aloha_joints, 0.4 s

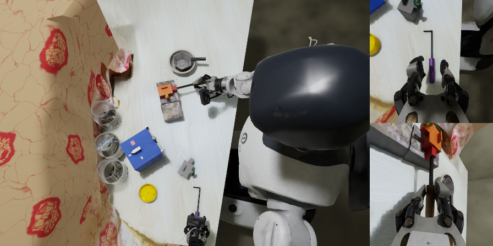R joints -131 -51 90 -122 -110 10 20, 323 -325 80, 89 -2 -45, 34 -62 71, 23. L joints 58 -4 -10 -105 75 -29 26, 196 275 62, 6 -74 -67, -100 -9 0, 39. Camera 269 191 1206, 6 -27 -96, -98 -20 0
[1.005, -0.067, -0.166, -1.833, 1.307, -0.508, 0.449, 0.32, -2.284, -0.899, 1.571, -2.136, -1.916, 0.180, 0.350, 0.19]

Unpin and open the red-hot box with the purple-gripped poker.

[1.014, -0.118, -0.157, -1.792, 1.317, -0.491, 0.443, 0.32, -2.284, -0.899, 1.571, -2.136, -1.916, 0.180, 0.350, 0.00]
